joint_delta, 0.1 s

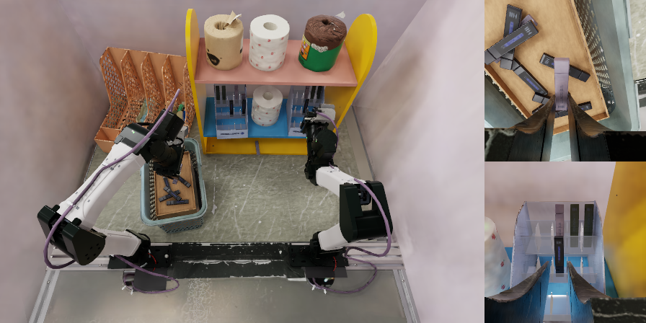R joints 6 86 37 58 8 -1, 450 -281 246, 98 -4 18, -4 -100 0, 19. L joints -31 77 81 -75 -1 -18, 211 175 209, 29 -13 -95, -21 -97 7, 13. Camera -178 -8 951, 51 -3 -86, -1 -100 3

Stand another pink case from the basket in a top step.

R511407429526449527499 L513461492554565548487
